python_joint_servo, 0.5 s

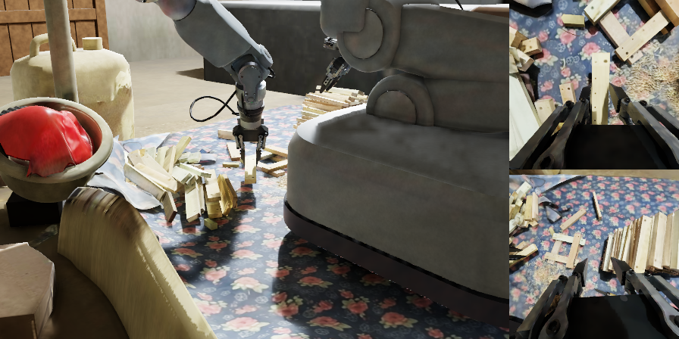R joints -29 12 -61 128 80 -9 41, 308 -239 220, 51 13 -85, 26 -97 0, 45. L joints 17 -47 79 -101 -82 24 -36, 288 86 61, 23 -21 -95, -66 -75 0, 29. Camera -683 969 515, 69 -64 -34, -68 -74 0
right.servo_j([-0.511, 0.201, -1.063, 2.239, 1.399, -0.153, 0.714])
right.gripper.move(0.045)
left.servo_j([0.296, -0.824, 1.388, -1.771, -1.426, 0.419, -0.637])
left.gripper.move(0.029)

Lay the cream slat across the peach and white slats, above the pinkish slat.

right.gripper.move(0.046)
left.servo_j([0.424, -1.166, 1.088, -1.541, -1.845, 0.217, -1.104])
left.gripper.move(0.000)
